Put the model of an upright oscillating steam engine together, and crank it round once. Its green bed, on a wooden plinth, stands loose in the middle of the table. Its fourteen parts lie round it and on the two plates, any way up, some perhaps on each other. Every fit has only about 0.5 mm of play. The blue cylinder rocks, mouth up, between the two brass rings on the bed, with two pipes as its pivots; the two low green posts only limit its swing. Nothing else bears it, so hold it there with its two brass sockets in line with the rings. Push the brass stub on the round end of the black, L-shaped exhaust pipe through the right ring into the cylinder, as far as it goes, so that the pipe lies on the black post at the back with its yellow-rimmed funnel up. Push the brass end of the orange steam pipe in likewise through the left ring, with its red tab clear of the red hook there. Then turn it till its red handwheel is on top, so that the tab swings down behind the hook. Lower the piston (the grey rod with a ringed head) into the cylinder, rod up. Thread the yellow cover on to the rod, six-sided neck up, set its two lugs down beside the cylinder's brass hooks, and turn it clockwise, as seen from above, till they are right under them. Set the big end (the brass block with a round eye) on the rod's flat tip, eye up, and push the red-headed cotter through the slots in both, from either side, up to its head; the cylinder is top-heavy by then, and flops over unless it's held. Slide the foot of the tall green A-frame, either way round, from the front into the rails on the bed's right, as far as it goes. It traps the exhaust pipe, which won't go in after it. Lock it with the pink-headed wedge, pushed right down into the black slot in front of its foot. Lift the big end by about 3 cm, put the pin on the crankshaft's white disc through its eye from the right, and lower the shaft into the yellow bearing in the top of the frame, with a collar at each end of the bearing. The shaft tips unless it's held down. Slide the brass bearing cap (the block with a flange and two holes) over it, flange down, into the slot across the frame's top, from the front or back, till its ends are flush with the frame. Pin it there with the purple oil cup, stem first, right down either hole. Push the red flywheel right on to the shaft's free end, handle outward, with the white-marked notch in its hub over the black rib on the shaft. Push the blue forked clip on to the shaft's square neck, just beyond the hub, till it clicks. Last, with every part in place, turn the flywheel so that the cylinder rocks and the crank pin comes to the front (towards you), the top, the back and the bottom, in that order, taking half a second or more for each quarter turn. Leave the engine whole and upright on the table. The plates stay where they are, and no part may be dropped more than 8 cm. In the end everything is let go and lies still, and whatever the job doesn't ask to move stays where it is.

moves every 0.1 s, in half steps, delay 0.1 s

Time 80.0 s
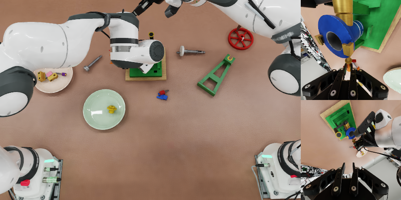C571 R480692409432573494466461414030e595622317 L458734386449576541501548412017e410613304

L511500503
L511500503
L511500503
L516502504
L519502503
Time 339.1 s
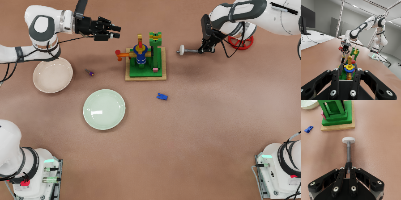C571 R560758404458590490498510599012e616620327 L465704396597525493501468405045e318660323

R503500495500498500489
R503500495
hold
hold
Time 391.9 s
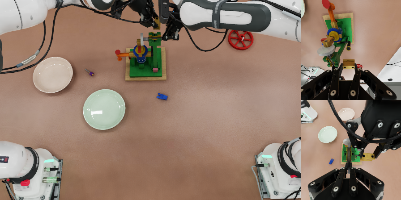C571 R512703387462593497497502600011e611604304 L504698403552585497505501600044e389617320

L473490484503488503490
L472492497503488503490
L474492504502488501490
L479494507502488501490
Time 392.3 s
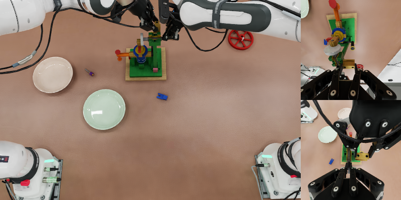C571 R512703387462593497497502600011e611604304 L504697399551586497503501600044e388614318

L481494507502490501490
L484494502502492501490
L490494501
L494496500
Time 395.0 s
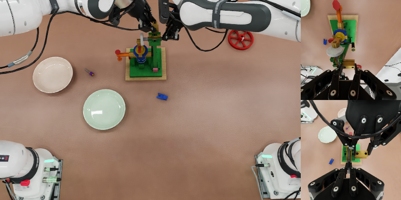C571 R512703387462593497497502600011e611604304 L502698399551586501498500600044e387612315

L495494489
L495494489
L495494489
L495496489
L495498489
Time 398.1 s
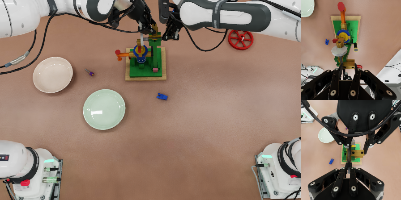C571 R512703387462593497497502600011e611604304 L501697395551586501497500600044e386609313

hold
hold
hold
hold
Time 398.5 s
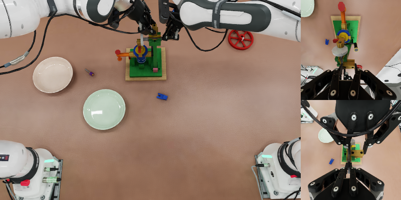C571 R512703387462593497497502600011e611604304 L501697395551586502497500600044e386609312

hold
L500502502500500500514
L500502502500500500506
L500502502500500500506
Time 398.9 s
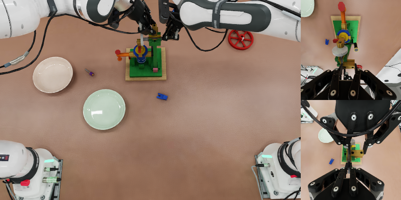C571 R512703387462593497497502600011e611604304 L501697395551586502497500600046e386609312

hold
L501494506
L502490510
L502490510
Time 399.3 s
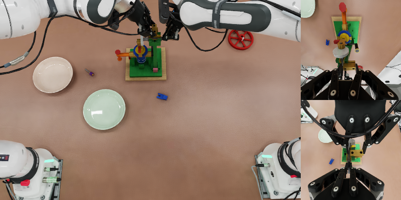C571 R512703387462593497497502600011e611604304 L501698394550586501497500600050e386609312

L502492508
L502492508
L501494504
L502496501
hold
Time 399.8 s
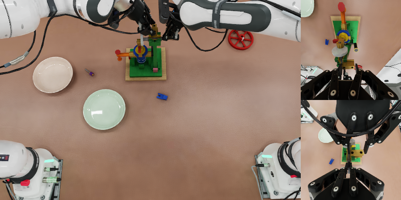C571 R512703387462593497497502600011e611604304 L501697395551586502497500600050e386609312

hold
L502502491
L502502485
L501502479
L502502475
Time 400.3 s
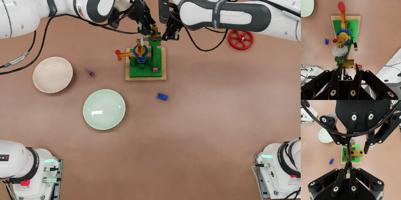C571 R512703387462593497497502600011e611604304 L502697395551586502497500600050e387609312

L498502478
L498502476
L497502474
L499504473
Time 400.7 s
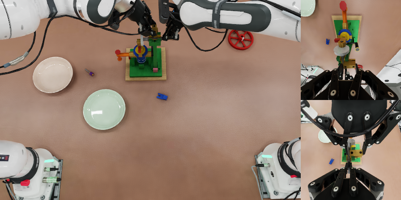C571 R512703387462593497497502600011e611604304 L502696393551586501497500600050e387608311

L497504474
L498504476
L497504478
L497504480
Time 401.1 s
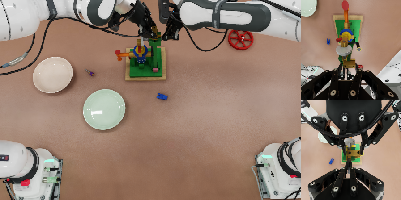C571 R512703387462593497497502600011e611604304 L502696391551586501497500600050e387607310

L496504484
L496504484
L497504486
L497504486
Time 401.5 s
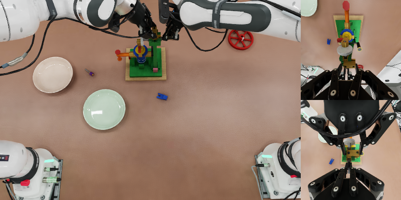C571 R512703387462593497497502600011e611604304 L502696391551586502497500600050e387607309

L497502488
L495502489
L498502490
L498504490
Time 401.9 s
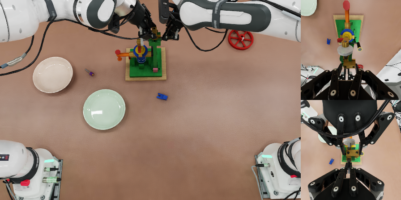C571 R512703387462593497497502600011e611604304 L502696390551586502497499600050e386607309

L498504490
L498504490
L498504490
L498504490
L498504490
L498504490
L498504490
L497504495
L498504499500498502500
L497502503
L497502505502496501500
L497502505
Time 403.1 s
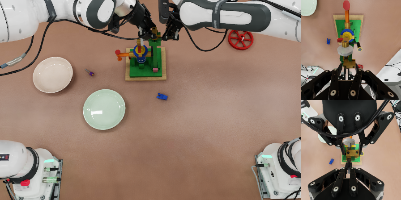C571 R512703387462593497497502600011e611604304 L502696390551586503497499600050e386607309

L497502505
L497502505
L497502505
L497502505
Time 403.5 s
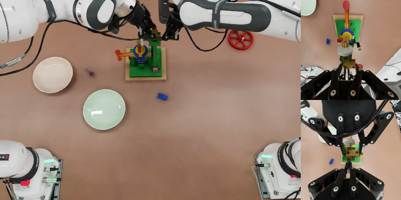C571 R512703387462593497497502600011e611604304 L502696390551586504496498600050e386606309

L497502505
L497502505
L499502504
L501502506
L501500506
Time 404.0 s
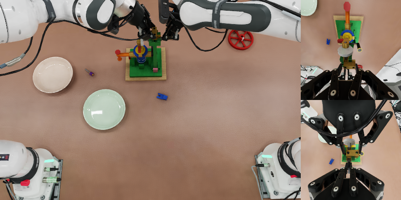C571 R512703387462593497497502600011e611604304 L501697390551586504495498600050e386606308

L503500505
L503498505
L503498505
L503498505500500500460
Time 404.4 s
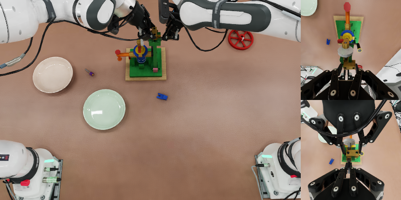C571 R512703387462593497497502600011e611604304 L501697390551586504495498600050e386606308

L503498505500500500460
L503498505500500500460
L504500499500502500460
L504500499500502500460
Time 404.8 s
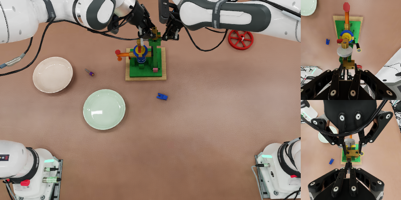C571 R512703387462593497497502600011e611604304 L501697391551586505494498600044e386606308

L504500499500502500460
L504500499
L504500499
L504500499
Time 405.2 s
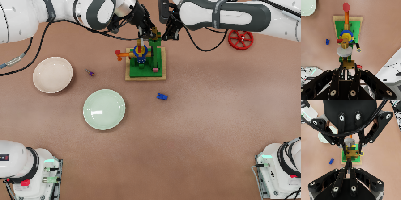C571 R512703387462593497497502600011e611604304 L501697391550586505495497600044e386606308

L504500499
L504500499
L504500501
L506500499502502500490
L507498496506504499490
L505498495506502499490
L505498495508500498490
L502498493506498499490
L502498493504494499490
L500500494501494498490
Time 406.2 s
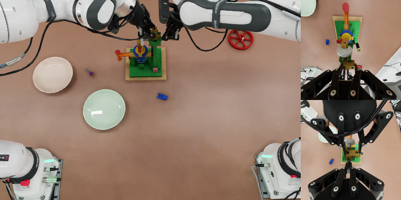C571 R512703387463593497497502600011e611604304 L501697391550586505495497600044e386606308

L500500494498494499490
L500502494496494499490
L500502494491496498490
L503502495491498498490
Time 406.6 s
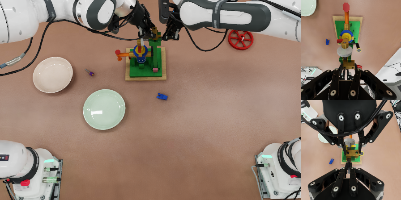C571 R512703387463593497497502600011e611604304 L501697391550586505495497600044e386606308

L503504495489502499490
L505502495493504498490
L507502494495506497490
L507502494501506498490
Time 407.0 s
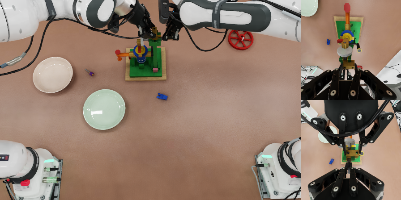C571 R512703387463593497497502600011e611604304 L501697391550587503495500600044e386607309

L507500494503506497490
L506500492508506498490
L506498492510504498490
L504498493512502497490
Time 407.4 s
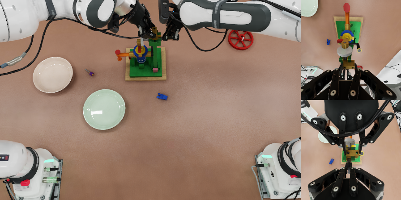C571 R512703387463593497497502600011e611604304 L501697391550587503495499600044e386607309

L502498491512498497490
L500498492510496498490
L498498492506494499490
L498500492501494498490
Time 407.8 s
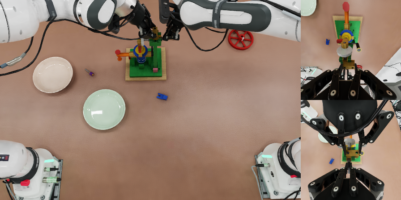C571 R512703387463593496497503600011e611604304 L502697391550586505495497600044e387606309

R496500501 L496500493498494499490
R496500501 L498500492500498498490
R496500501 L500500492500502498490
R496500501 L499500490
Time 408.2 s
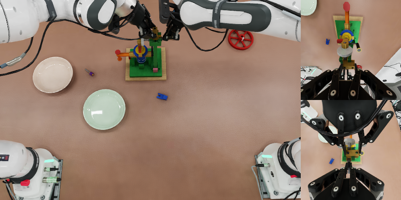C571 R512703387463593496497503600011e611604304 L502697391550586505494498600044e386606308

R496500501 L501500487
R496500501 L501500487
R496500501 L501500487
R496500501 L501500487
R496500501 L501500487
R496500501 L499500488
R496500501 L499500488
R496500501 L499500488
R496500501 L499500488
L501500487
L501500489
